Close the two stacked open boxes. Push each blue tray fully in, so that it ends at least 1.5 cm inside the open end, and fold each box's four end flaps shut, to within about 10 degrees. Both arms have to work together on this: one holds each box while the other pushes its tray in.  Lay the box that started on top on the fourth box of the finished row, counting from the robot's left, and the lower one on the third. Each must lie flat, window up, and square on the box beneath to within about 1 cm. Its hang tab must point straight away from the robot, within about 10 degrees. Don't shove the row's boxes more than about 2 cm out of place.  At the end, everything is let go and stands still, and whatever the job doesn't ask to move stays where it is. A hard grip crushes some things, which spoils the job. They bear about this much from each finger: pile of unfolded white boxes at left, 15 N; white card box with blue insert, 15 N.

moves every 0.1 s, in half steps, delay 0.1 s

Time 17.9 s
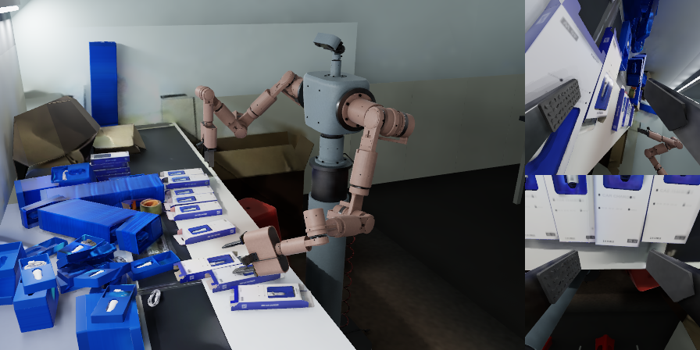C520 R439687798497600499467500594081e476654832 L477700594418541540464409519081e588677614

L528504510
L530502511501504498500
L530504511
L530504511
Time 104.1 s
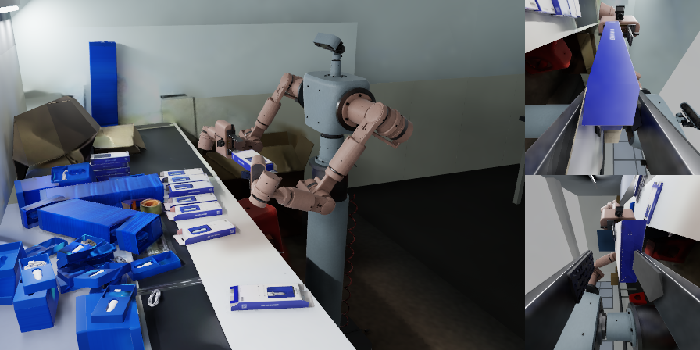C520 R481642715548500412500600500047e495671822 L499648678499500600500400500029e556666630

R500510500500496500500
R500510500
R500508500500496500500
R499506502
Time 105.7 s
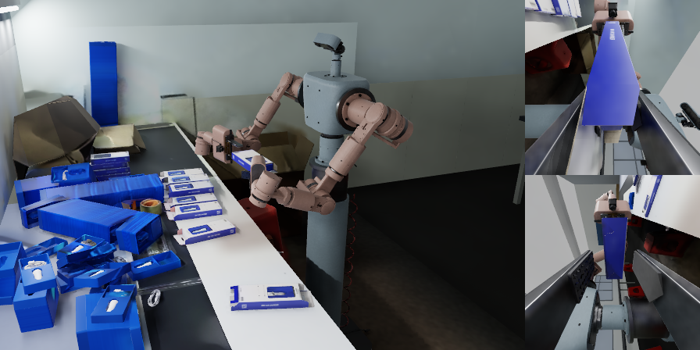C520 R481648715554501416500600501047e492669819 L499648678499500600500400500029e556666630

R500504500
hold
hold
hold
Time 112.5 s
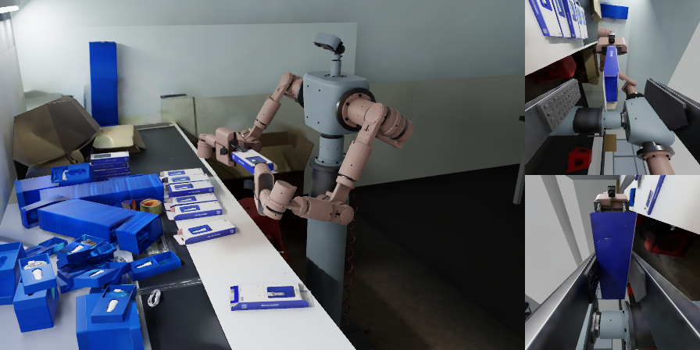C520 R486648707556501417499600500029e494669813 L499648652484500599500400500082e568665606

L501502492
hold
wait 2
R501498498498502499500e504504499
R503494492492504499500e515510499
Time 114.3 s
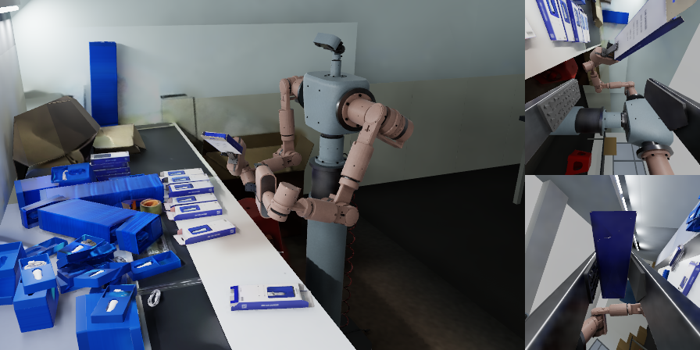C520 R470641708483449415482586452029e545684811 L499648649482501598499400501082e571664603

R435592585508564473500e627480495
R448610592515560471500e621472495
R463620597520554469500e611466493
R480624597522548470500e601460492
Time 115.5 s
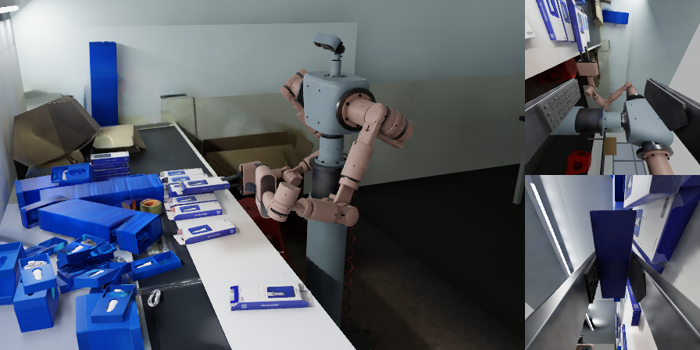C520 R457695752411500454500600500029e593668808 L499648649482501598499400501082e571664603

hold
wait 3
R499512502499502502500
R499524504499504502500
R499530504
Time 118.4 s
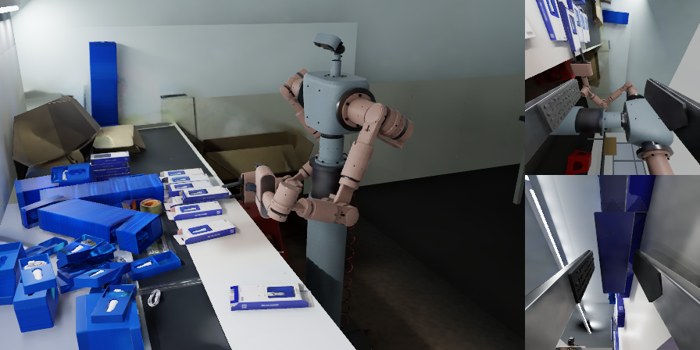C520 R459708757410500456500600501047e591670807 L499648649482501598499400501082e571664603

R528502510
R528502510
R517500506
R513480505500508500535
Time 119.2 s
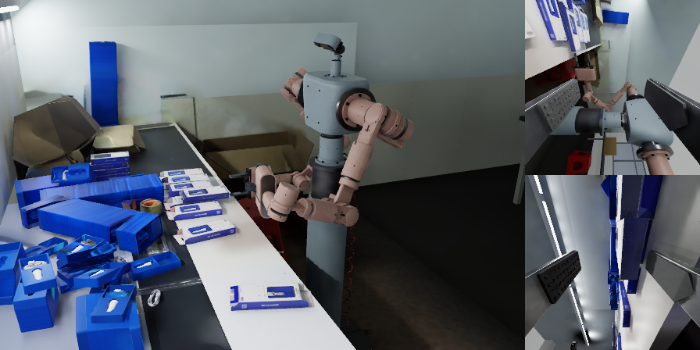C520 R465699760406499466499600502081e599661800 L499648649482501598499400501082e571664603

R474488490
R471500492
R472498490
R472500490
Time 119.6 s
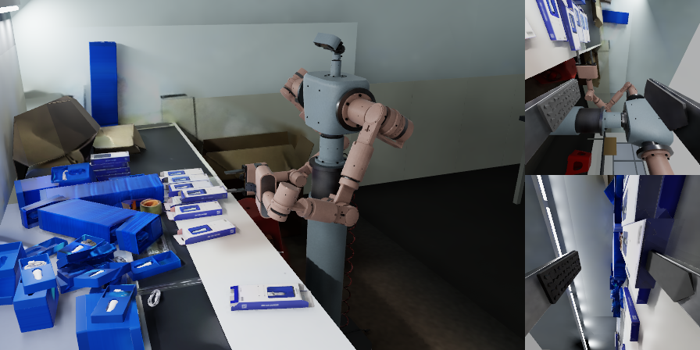C520 R460696759405499469499600501081e598661798 L499648649482501598499400501082e571664603

R477500494
R477498494
R476498491
R476498491
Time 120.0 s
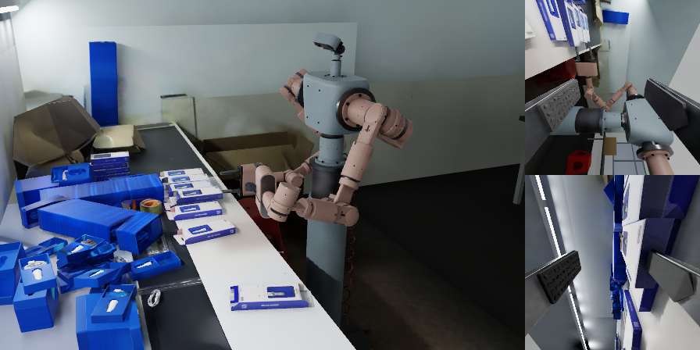C520 R455696757405499469499600501081e594664797 L499648649482501598499400501082e571664603

R477500494
R477500494
R479498493
R483498494
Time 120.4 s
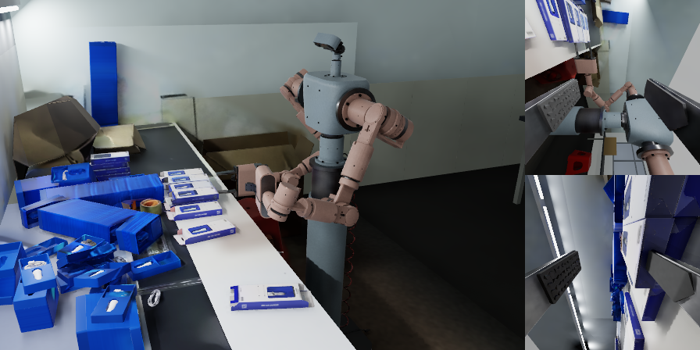C520 R451696755405499469498600501081e591666796 L499648649482501598499400501082e571664603

R491500497
R496500499
hold
R519480507
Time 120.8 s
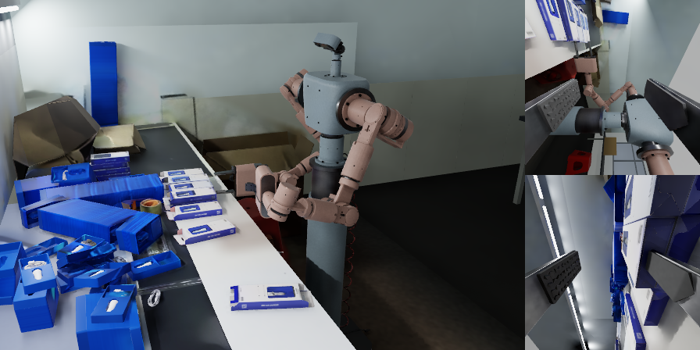C520 R449696755405499469498600501081e590666796 L499648649482501598499400501082e571664603

R538456514
R528470510
R511494504
hold
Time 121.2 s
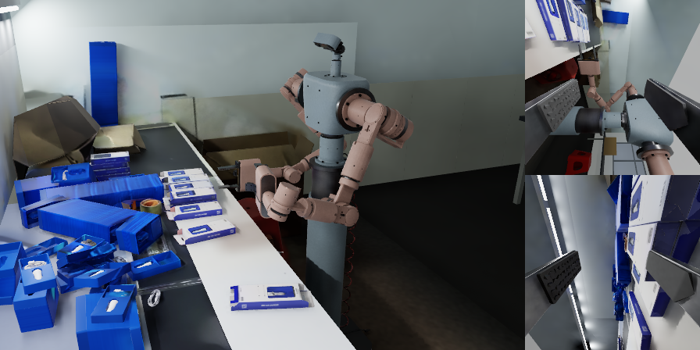C520 R453690757405499470499600500081e595663797 L499648649482501598499400501082e571664603

hold
hold
hold
hold
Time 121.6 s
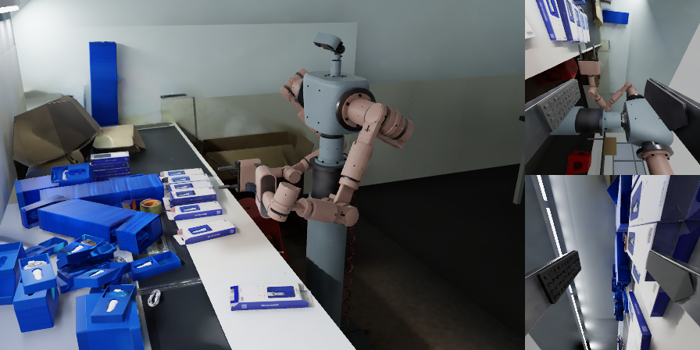C520 R453690757405499470499600500081e595663797 L499648649482501598499400501082e571664603

hold
hold
hold
hold
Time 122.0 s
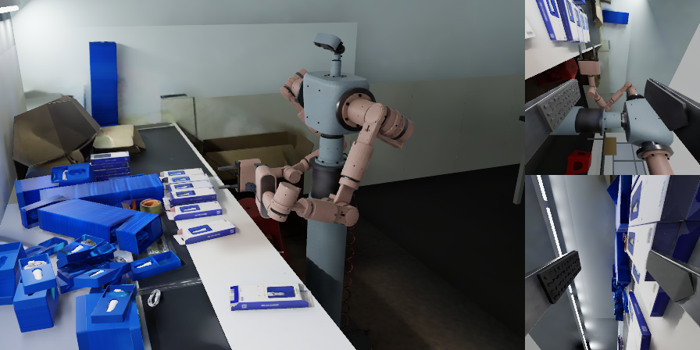C520 R453690757405499470499600500081e595663797 L499648649482501598499400501082e571664603

hold
hold
hold
hold
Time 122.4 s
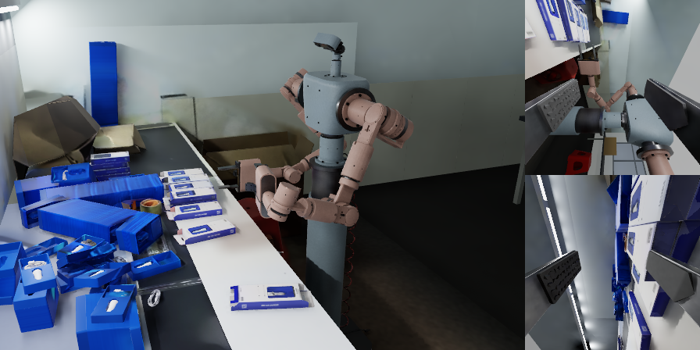C520 R453690757405499470499600500081e595663797 L499648649482501598499400501082e571664603

done
